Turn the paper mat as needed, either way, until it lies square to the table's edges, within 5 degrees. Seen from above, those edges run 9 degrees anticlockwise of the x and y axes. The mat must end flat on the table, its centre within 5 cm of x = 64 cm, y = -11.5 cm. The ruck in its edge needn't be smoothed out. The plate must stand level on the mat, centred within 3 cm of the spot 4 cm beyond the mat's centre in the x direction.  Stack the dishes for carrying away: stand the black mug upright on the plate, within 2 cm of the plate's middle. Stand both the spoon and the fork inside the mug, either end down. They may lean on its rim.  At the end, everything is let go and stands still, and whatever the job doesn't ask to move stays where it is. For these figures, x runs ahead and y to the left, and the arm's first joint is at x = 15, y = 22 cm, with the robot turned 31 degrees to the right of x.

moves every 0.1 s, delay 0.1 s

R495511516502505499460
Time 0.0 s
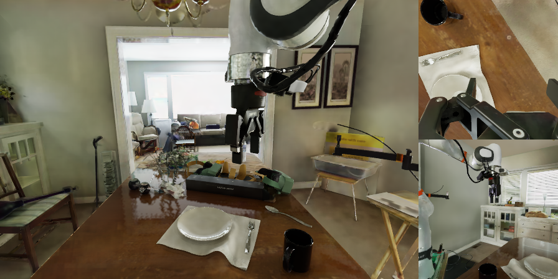C511 R526532357501600502441502419089e627459292

R489522531504510499460
R482536554506516498460
R478546569508521498460
R474552578509523497460
R471552581509524497460
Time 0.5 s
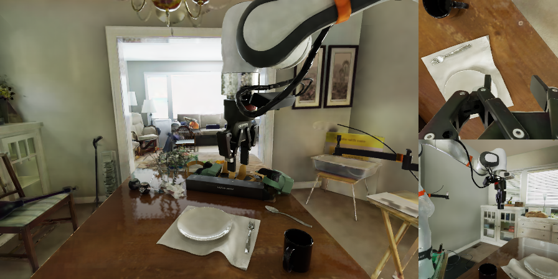C511 R522541370502600507430506429050e619457297

R468549582510524498460
R466547582510524499466
R465546583510524500475
R465546583510524501486
R465546584511524501500
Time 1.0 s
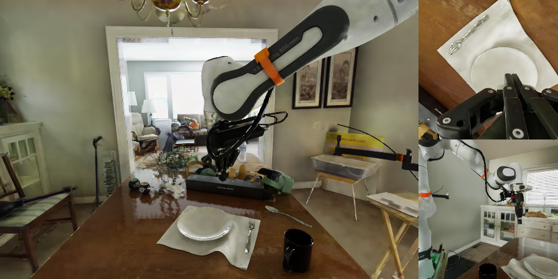C511 R514560398507598518412514454002e599459315

R465547585511525502500
R465548585512524502500
R465548586512524503500
R466549587512524504500
R465550587513524504500
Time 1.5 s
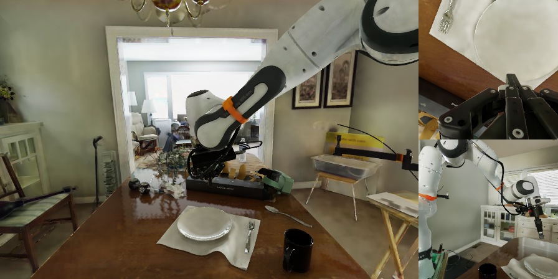C511 R505578426511596528403516484000e581470335

R465551586513523504500
R464552586514523504500
R464554585515522505500
R464555585515522506500
R467554577515520506500
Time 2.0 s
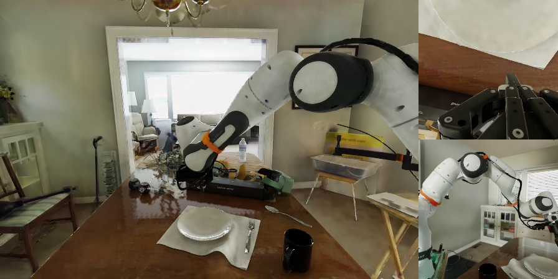C511 R496597453515592536402510515000e565491351

R469552569514518505500
R475548551512514504500
R480543535509510503500
R485532521506507502500
R489522514504504501500
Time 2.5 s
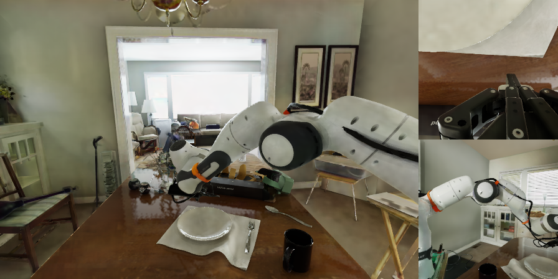C511 R490618471518588544406502533000e556519361

R492512510503503501500
R495508507502503500500
R497505505502502500500
R498505504
R499505503
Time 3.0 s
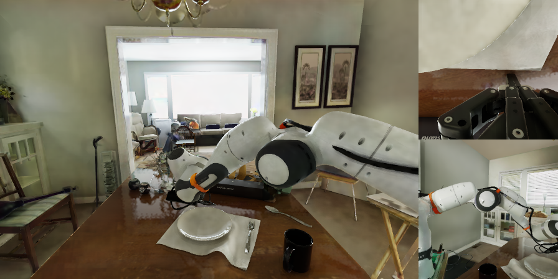C511 R488624473517587546406500535000e555528362

R499506503
R500507502
R500508502
R500508501
R500508501
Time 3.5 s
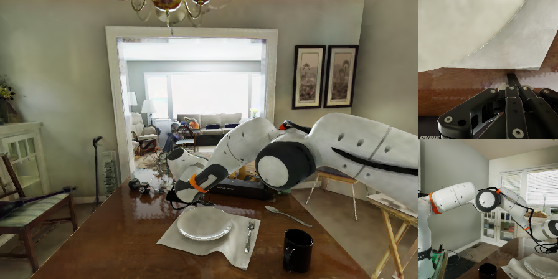C511 R487624474517587547406500535000e555529362

R501508501
R501508500
R501508500
R501508499
R501508499
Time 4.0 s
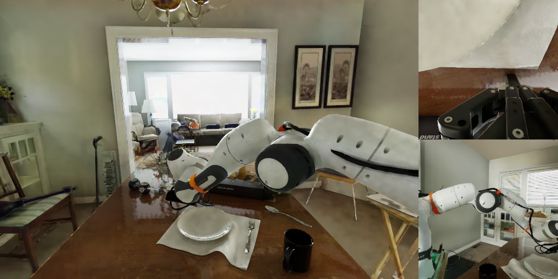C511 R487624474518586547406500535000e555530362

R502508499
R502508499
R502508499
R503509498
R503511495
R502512492498500500500
R502513490
R501513488
R500514484
R498515480
R497516477497500501500
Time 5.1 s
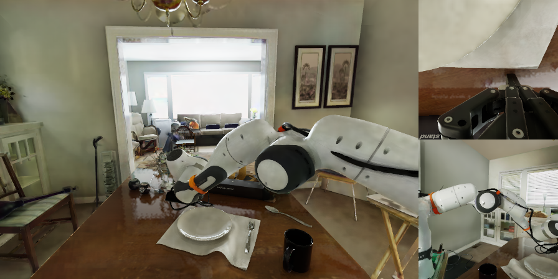C511 R487624474518586548406500535000e554530361

R496517474496500501500
R495517472495500501500
R496518471495501501500
R496519471495501501500
R497520470495500501500
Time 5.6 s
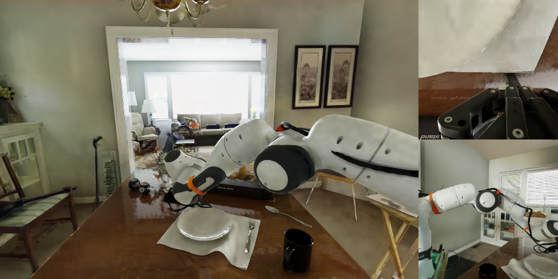C511 R485624473518586548407500536000e553529360

R497520470495500501500
R496520469494499501500
R495520468494498501500
R493520466494498501500
R492521465494498502500
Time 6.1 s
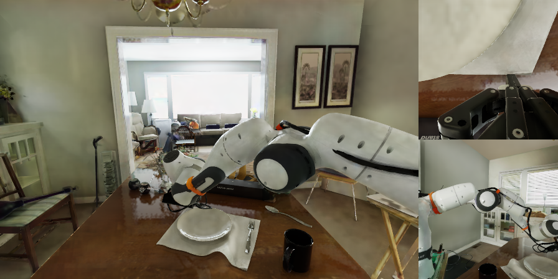C511 R484624471518586548406500535000e553528360

R491521464494497502500
R491521463494497502500
R491521462494497501500
R491521462494497501500
R491521462494496501500
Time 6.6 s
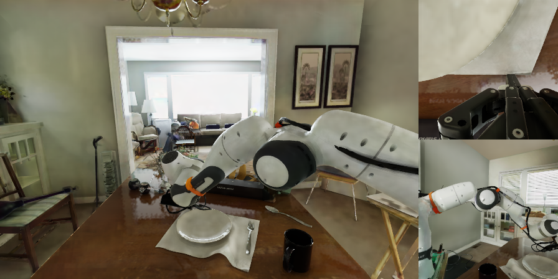C511 R482624468517586549405500533000e552526358

R492521462494496501500
R492521462494496501500
R493521461494496501500
R493521461494495501500
R493521460494495501500
